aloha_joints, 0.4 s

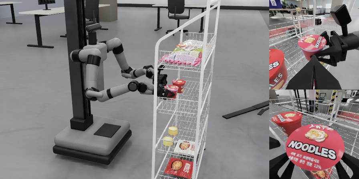R joints -7 27 -1 -116 22 35 -32, 645 -129 -228, 73 63 -26, 65 -76 0, 80. L joints -13 17 -27 -119 21 33 -13, 596 -73 -197, 65 -74 -17, -75 -66 0, 0. Torso joints 257. Base. Camera 1021 -1833 427, -32 88 -34, 94 34 0
[-0.219, 0.300, -0.465, -2.069, 0.366, 0.584, -0.229, 0.00, -0.128, 0.472, -0.020, -2.023, 0.378, 0.609, -0.557, 0.89, 0.257, 0.000, 0.000, 0.000]

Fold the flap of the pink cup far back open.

[-0.230, 0.282, -0.470, -2.049, 0.361, 0.583, -0.227, 0.00, -0.121, 0.472, -0.021, -2.025, 0.373, 0.601, -0.556, 0.83, 0.257, 0.000, 0.000, 0.000]
